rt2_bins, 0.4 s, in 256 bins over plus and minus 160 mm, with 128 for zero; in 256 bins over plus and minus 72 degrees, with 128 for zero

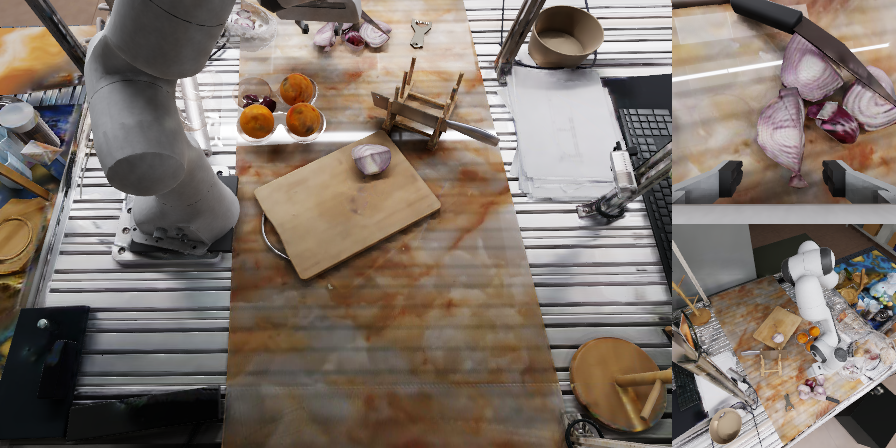R 470 -239 65, -2 -10 -100, -20 -97 10, 68. Camera -375 -280 827, 40 1 -92, 0 -100 -1

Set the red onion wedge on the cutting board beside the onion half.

0 135 126 105 128 128 128 21
